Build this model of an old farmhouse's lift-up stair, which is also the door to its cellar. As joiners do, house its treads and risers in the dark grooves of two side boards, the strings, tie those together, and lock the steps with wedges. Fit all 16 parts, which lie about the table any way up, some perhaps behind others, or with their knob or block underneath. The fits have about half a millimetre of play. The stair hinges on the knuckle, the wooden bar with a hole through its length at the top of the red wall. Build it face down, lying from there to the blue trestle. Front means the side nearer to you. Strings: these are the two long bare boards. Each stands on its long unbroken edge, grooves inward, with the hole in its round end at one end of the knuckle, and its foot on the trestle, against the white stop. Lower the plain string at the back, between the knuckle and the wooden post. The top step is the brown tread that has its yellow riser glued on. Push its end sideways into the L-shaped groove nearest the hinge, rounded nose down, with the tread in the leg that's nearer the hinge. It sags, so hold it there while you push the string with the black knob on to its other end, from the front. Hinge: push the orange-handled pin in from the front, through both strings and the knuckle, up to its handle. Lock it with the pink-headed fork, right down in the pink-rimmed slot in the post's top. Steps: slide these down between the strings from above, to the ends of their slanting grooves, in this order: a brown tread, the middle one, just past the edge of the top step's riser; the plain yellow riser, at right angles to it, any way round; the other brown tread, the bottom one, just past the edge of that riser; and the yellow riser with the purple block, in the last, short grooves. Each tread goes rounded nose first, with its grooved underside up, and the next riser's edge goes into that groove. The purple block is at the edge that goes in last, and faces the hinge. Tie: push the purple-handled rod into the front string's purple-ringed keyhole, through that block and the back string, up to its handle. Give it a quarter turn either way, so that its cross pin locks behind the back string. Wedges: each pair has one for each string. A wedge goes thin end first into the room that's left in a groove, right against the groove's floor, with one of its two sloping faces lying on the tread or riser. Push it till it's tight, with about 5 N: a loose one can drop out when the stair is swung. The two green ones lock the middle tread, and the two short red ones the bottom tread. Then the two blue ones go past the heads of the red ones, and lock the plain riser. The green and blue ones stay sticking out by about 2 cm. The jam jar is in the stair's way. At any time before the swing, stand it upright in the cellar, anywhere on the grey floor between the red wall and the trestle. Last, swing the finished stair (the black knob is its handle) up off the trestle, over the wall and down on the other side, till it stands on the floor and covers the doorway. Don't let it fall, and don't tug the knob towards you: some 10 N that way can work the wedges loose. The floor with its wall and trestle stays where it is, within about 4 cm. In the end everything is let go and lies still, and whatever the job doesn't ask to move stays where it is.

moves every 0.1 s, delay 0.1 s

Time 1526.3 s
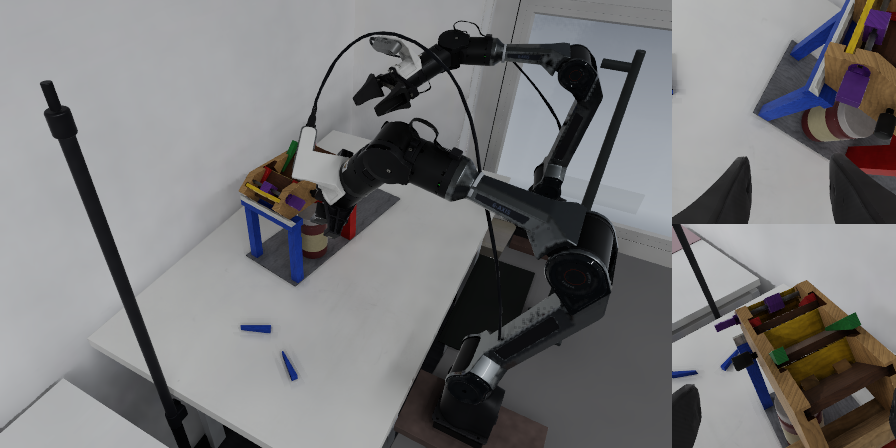C539 R517614480419537454457517589088 L497627408456577547513454588035

hold
hold
R513505505497504499500 L496508497502495496500
R526509512494508498500 L492517493503491492500
R530508515494509499500 L490519493504490490500
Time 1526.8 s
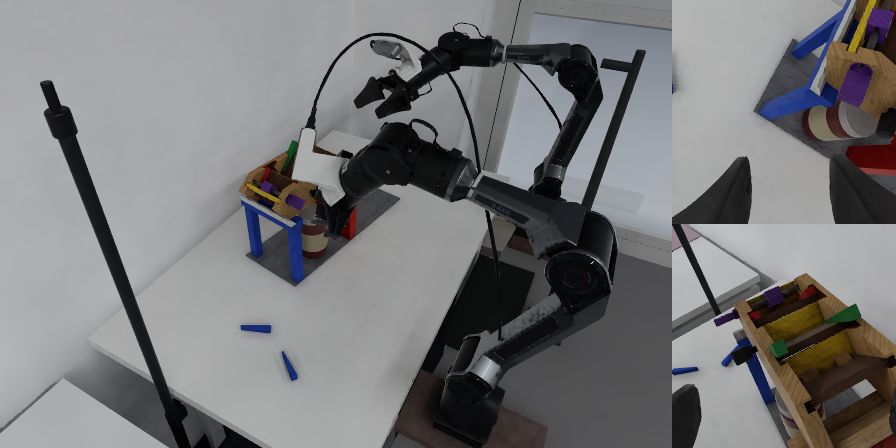C539 R520617481420538454460521589088 L496629407457578546510453588035

R531503516494511501500 L487524492505487488500
R531504515494511502500 L484528491506484485500
R521503510495508502500 L484531488507482484500
R510500506498504501500 L485532487507481483500
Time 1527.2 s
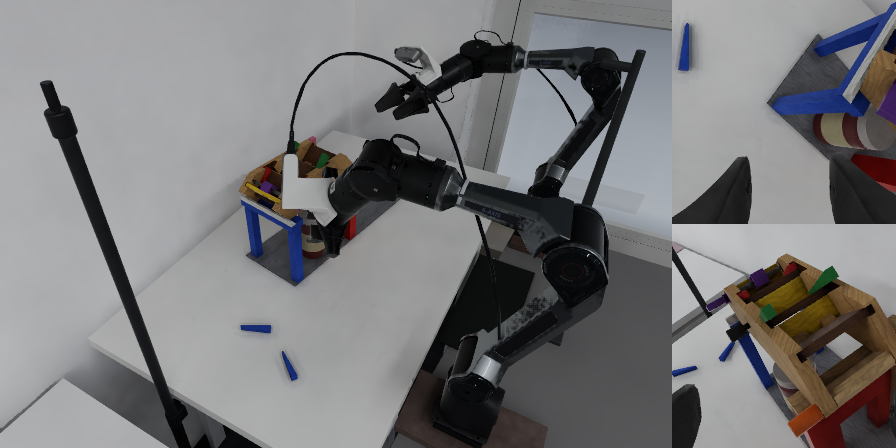C539 R530619486415535461470527591088 L493636403461581544490449586035

R502498502 L487531487508481484500
R500498501 L488531487508481484500
R500498501 L489530486508481484500
R500498501 L490529486508481483500
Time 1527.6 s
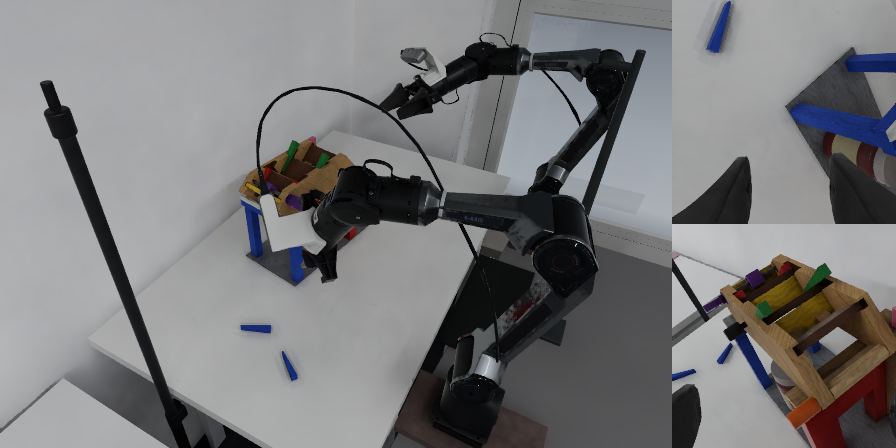C539 R530619486414535462471527592088 L489645399466584542465447577035

R500498501 L492528486509481483500
R500498501 L494528486509481484500
R500498501 L496528486510481484500
R500498501 L497528486510480484500
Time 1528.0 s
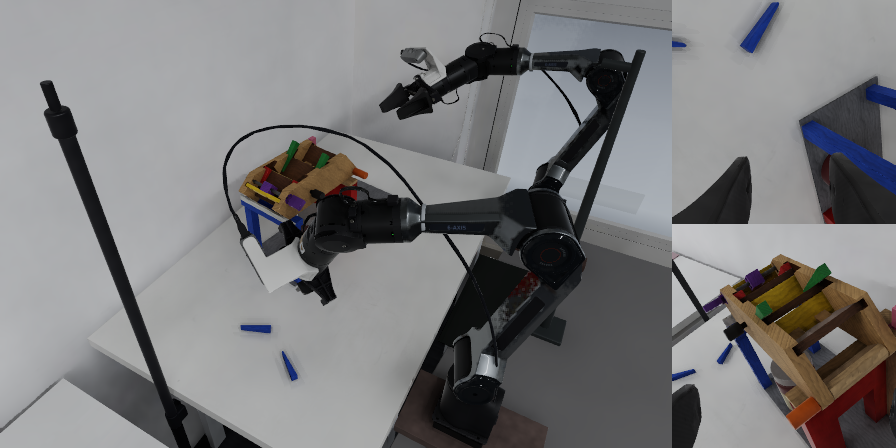C539 R530619486414535462471527592088 L485652394470585542442448563035

R500498501 L499527486510480483500
L500526487510480483500
L502525487510481484500
L503524487511480484500
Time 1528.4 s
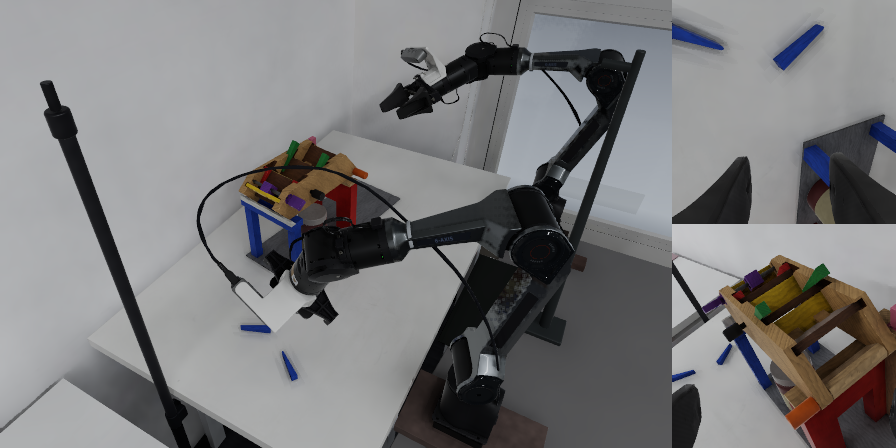C539 R530619486414535462471528592088 L482659388472586543424453544035

L504524487511480484500
L505523488512480483500
L506523489512480483500
L507522490512480483500
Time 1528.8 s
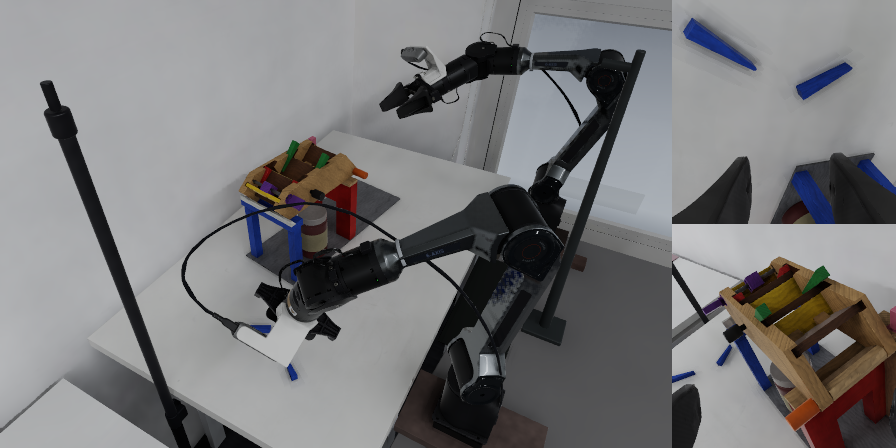C539 R530619486414535462471528592088 L481665383473585545412459525035

L509521491513480484500
L510520491513481484500
L510514497511487487500
L510512499510488488500
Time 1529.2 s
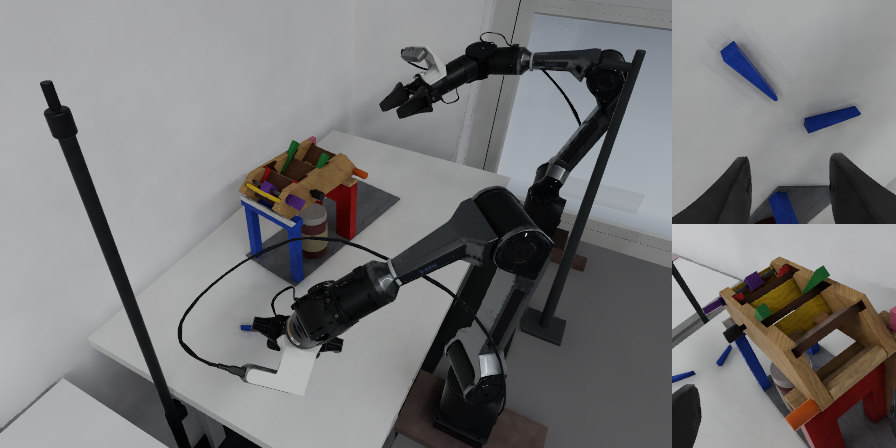C539 R530619486414535462471528592088 L480671377473584546405469501035

L510511500510488488500
L511512501511488488500
L511509503510492490500
L511507504509493491500
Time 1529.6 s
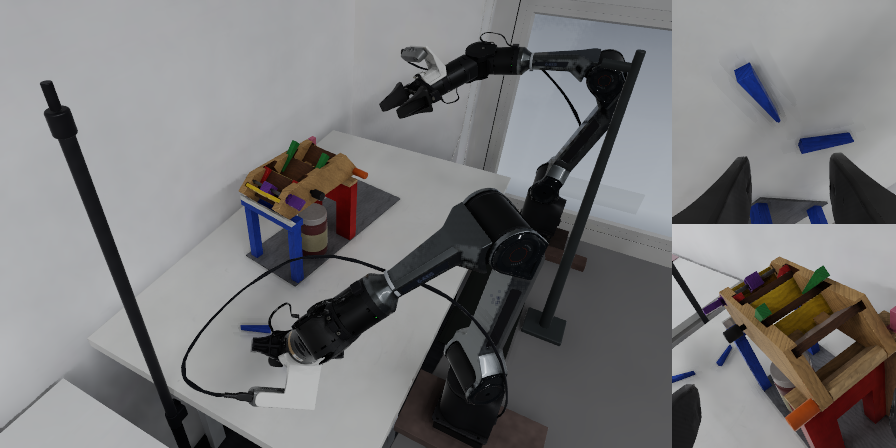C539 R530619486414535462471528592088 L479674374472584547404475487035

L511507505509494491500
L511507505510493490500
L511508505510493490500
L511507505510492490500
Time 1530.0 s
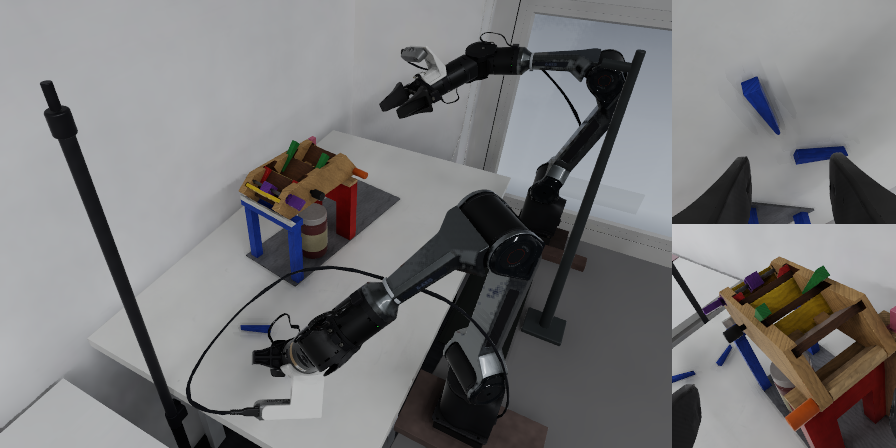C539 R530619486414535462471528592088 L479676372471583547405479479035

L511505507509495491500
L511503509508497492500
L511501511508499494500
L511501512507500494500
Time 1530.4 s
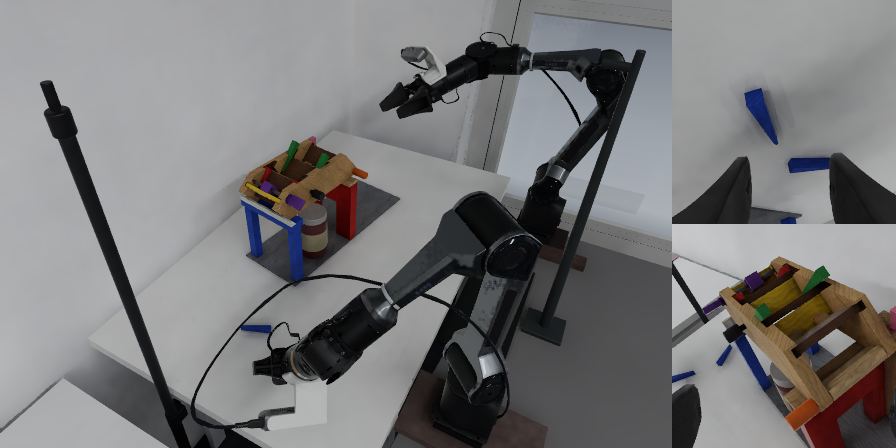C539 R530619486414535462471528592088 L479678370471583547405482473035

L511501512507500494500
L510500512507501494500
L511500512507501494500
L511500512507501494500
L511500512507501494500
L511500512507501494500
L511500512507501494500
L510499511506501495500
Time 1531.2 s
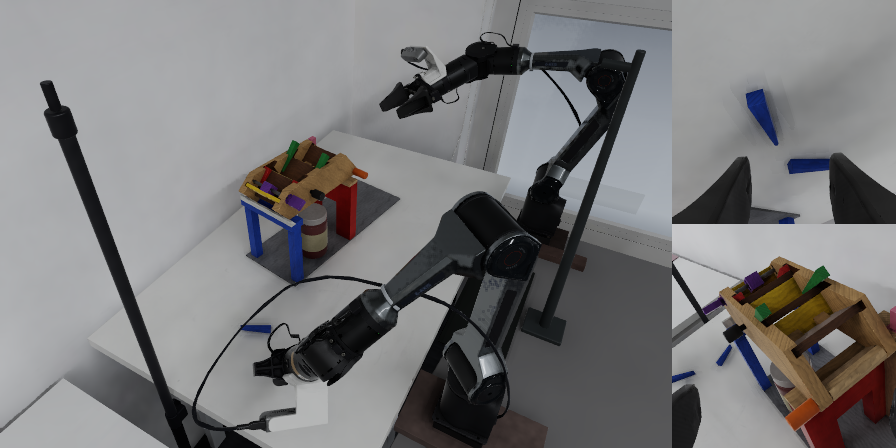C539 R530619486414535462471528592088 L480678370472583549405484472035

L508499509505501496500
L505499506503501498500
L504500504503500498500
L504500504
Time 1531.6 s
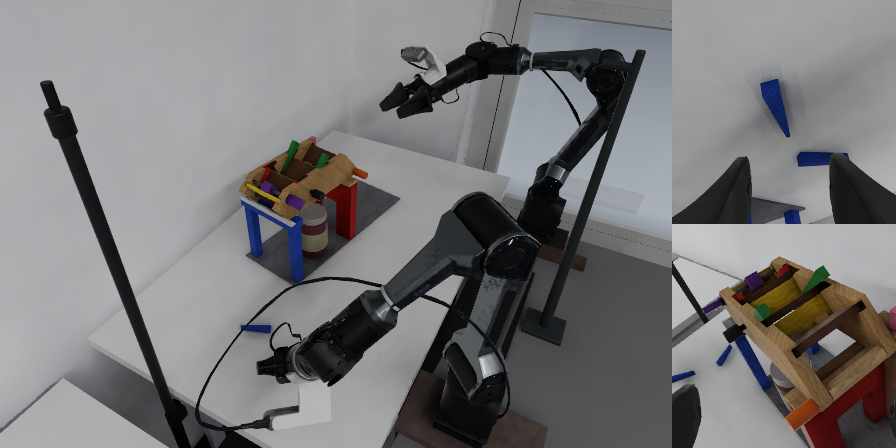C539 R530619486414535462471528592088 L481678372473582551405487472035

L504500504
L503499504
L503499504
L503499503
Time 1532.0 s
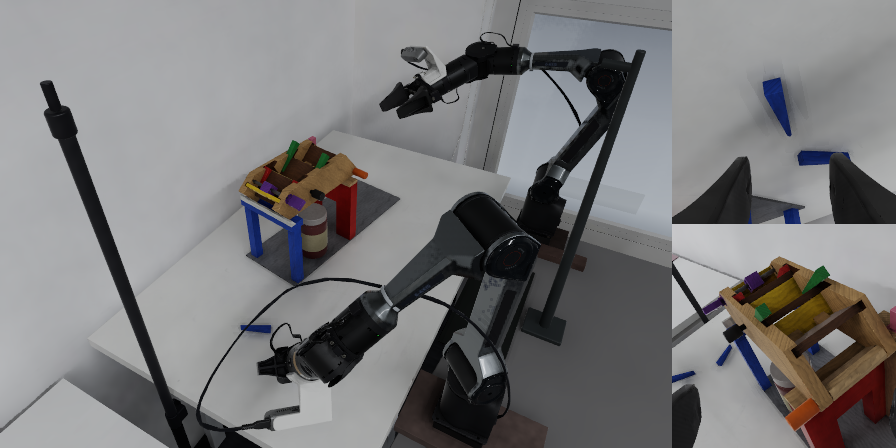C539 R530619486414535462471528592088 L481678372474582551405487471035

L502500503
L502500503
L502500502
L502500502
L502500502
L502500502
L502499502
L502499502
L501499502
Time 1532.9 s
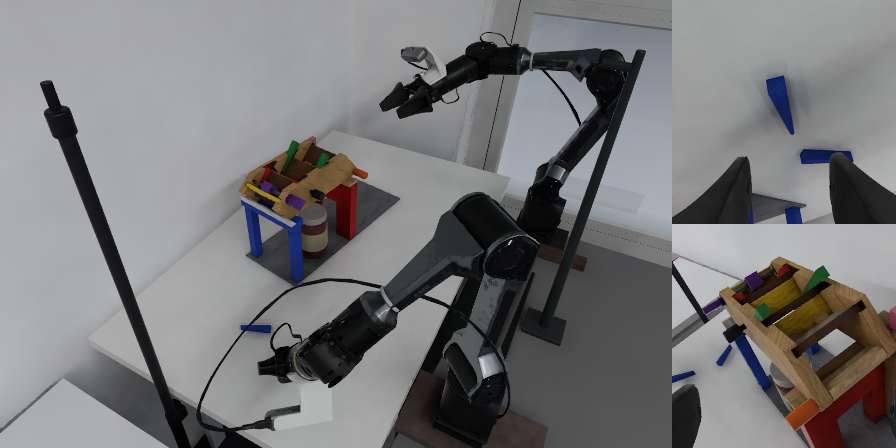C539 R530619486414535462471528592088 L481678372474581552405488471035

hold
hold
L502503498502497498500
L503505496503494496500
L503507494504492495500
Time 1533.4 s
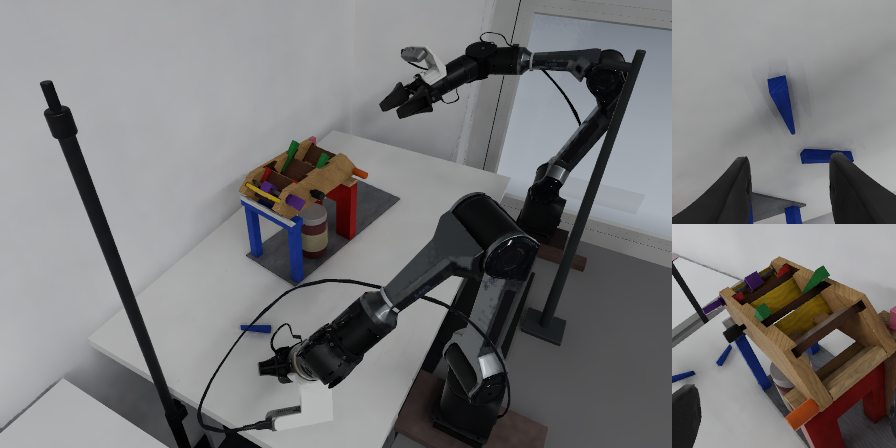C539 R530619486414535462471528592088 L482678372474581553405490469035

L503507495504492495500
L502506495504492496500
L502506495504492496500
L502506494503491496500
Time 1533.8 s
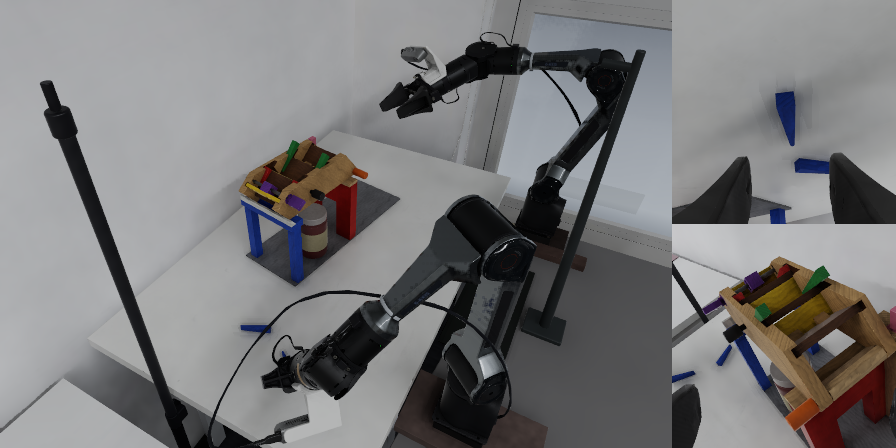C539 R530619486414535462471528592088 L482680370474580554408496460035

L501505496502494497500
L501503498501497498500
L500502499
hold
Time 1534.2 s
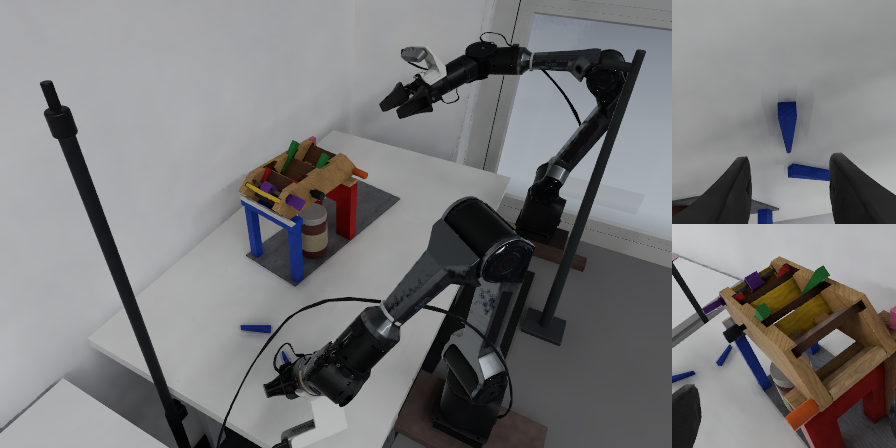C539 R530619486414535462471528592088 L482681369473580554410499456035

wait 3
L497508504
L495516510
L493521513
L494519514
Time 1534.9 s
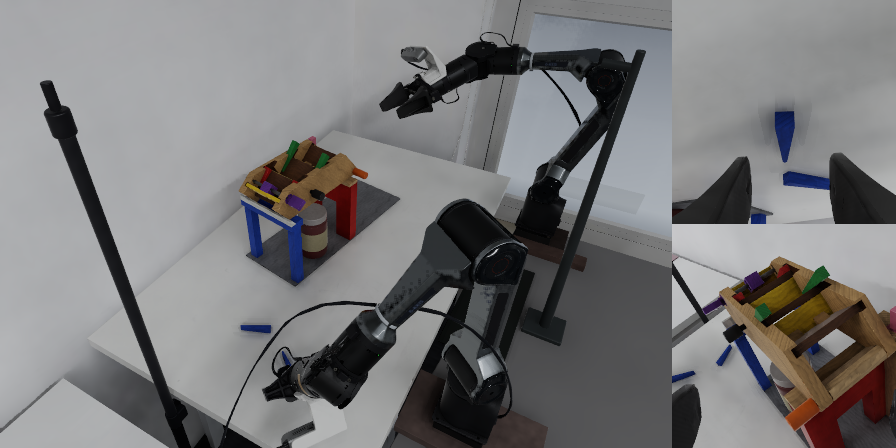C539 R530619486414535462471528592088 L481685370473580554411501454035

L495516512
L497509508
L498507508
L499506508
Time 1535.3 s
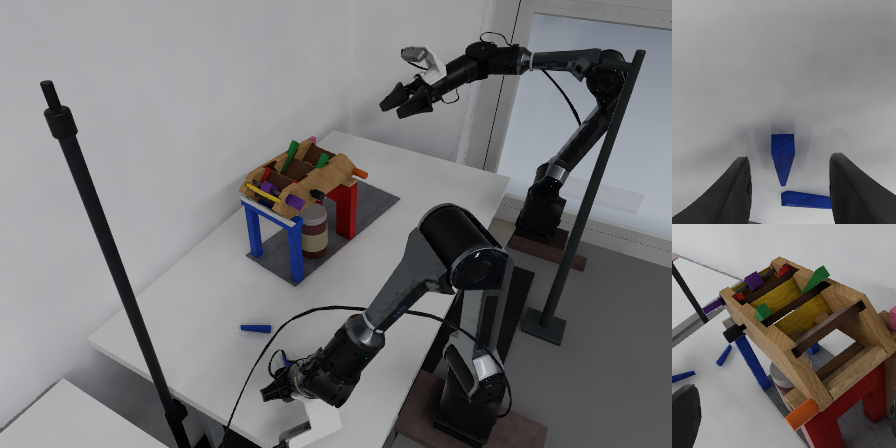C539 R530619486414535462471528592088 L479689373472580554412501453035

L499507508
L499507508
L499507508
L499506509
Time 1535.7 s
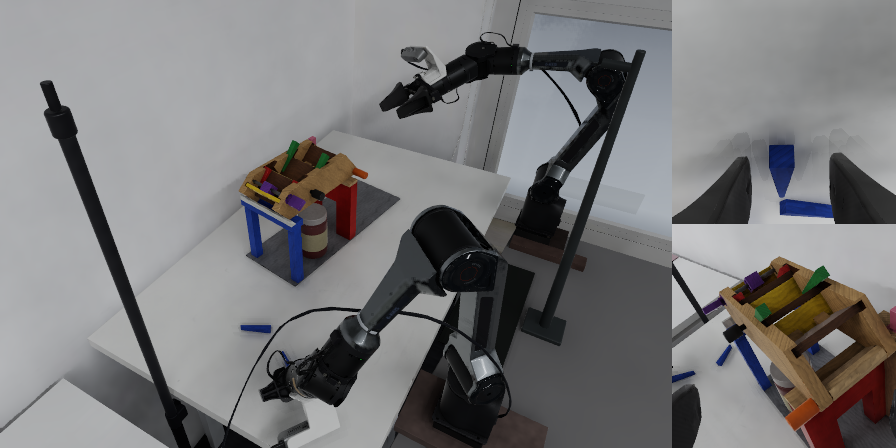C539 R530619486414535462471528592088 L478692374472580554412501453035

L500505507
L501502506
L501500504
L502499504
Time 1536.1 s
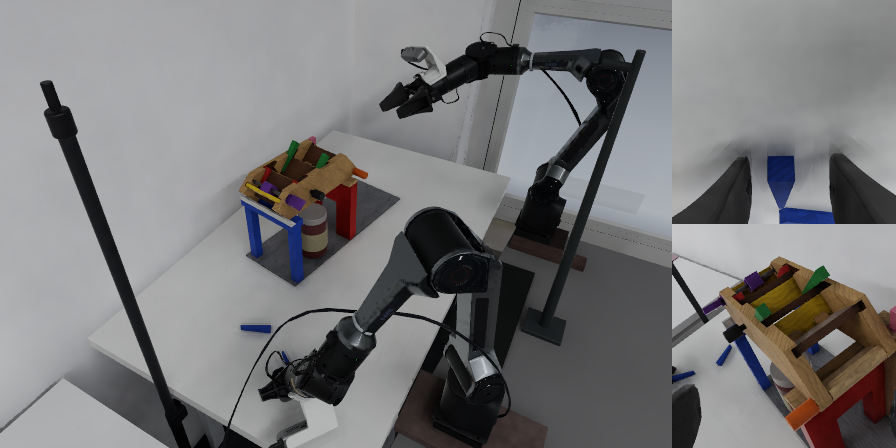C539 R530619486414535462471528592088 L478693375472580553412501453035

L502499504
L502499504
L502499504
L502499504
L502499503
L502499502
L502499501
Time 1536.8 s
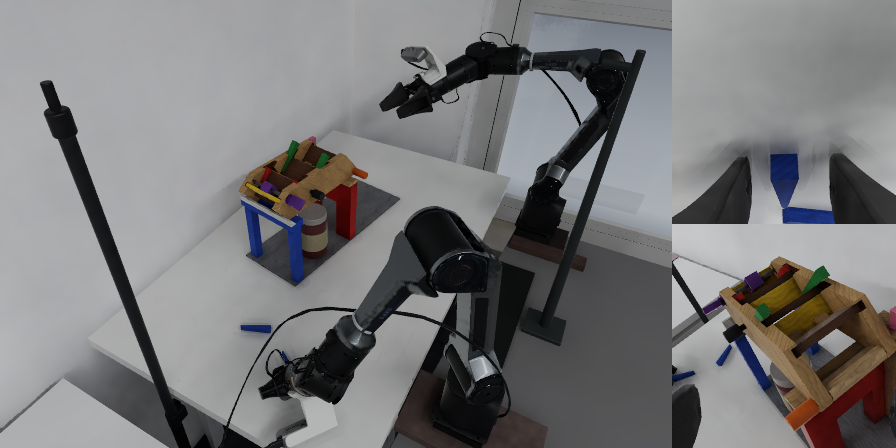C539 R530619486414535462471528592088 L478693376473580554411500454035

hold
hold
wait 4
L501499501500500500466
L501499501500500500466
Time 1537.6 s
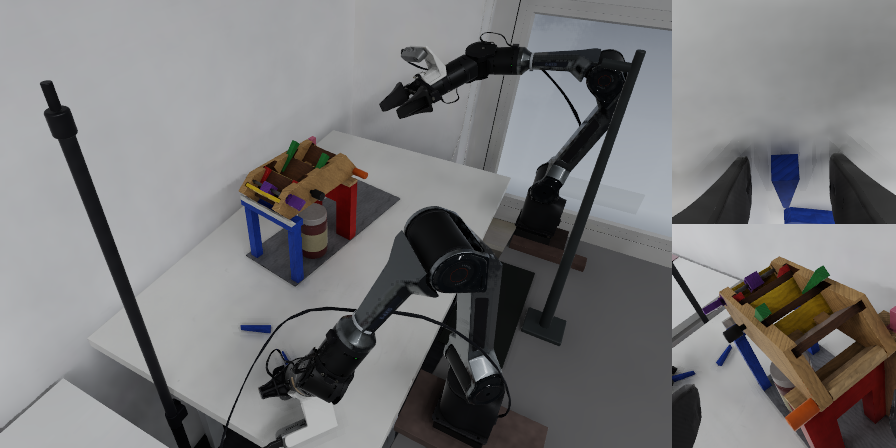C539 R530619486414535462471528592088 L478693376473580554411500455021

L501500501500500500480
L500500500500500500490
L500500500500500500490
L500500500500500500490
L500492500
L500485500
